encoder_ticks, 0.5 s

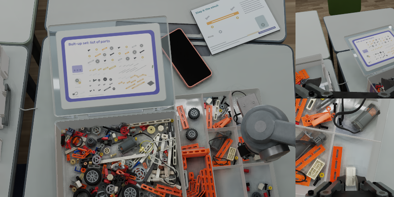R joints 12 41 -73 109 140 -34 72, 363 -206 20, 4 -17 -99, 22 -96 17, 18. L joints 136 -49 -111 -124 -58 30 44, 304 438 322, 76 -31 -57, -39 -92 -1, 101. Camera 117 82 1223, 32 -2 -95, -6 -100 0
2185,2518,1215,3285,3646,1661,2865,18,3595,1490,781,641,1386,2393,2553,101

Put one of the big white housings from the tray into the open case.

2208,2513,1220,3306,3680,1660,2889,0,3595,1490,781,641,1386,2393,2553,101
